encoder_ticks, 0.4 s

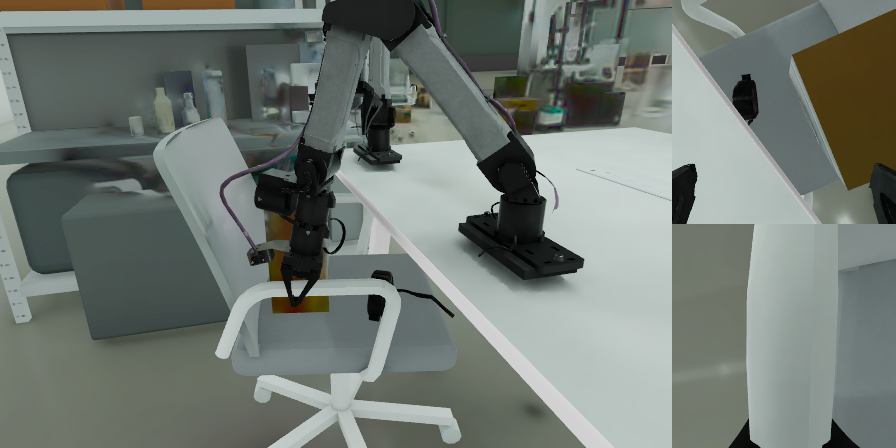R joints 146 130 57 -7 -12 -19, -316 -162 -110, -25 -8 -97, 21 97 -14, 17. L joints -121 83 63 -51 2 4, -169 59 148, -20 -27 -94, -81 58 0, 90. Camera -401 -880 302, 21 91 -36, 97 -23 -3
3714,3525,2691,1966,1914,1829,17,671,2988,2764,1472,2065,2097,90

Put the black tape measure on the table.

3783,3551,2752,1963,1937,1929,0,682,3081,2828,1497,2077,2131,90
